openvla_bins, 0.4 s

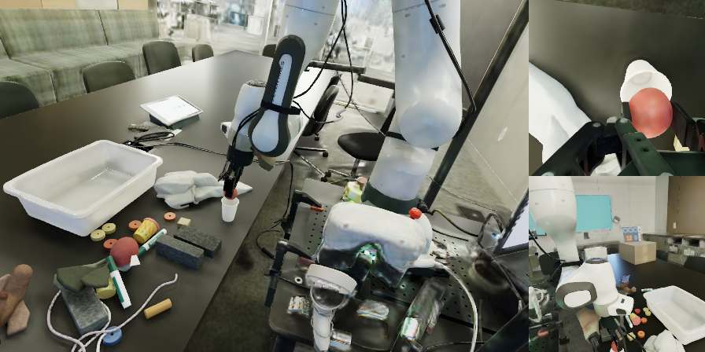R -104 44 925, -28 80 53, -20 49 -85, 38. Camera 644, 16 -84 -52

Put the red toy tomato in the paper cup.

129 128 128 128 128 128 0
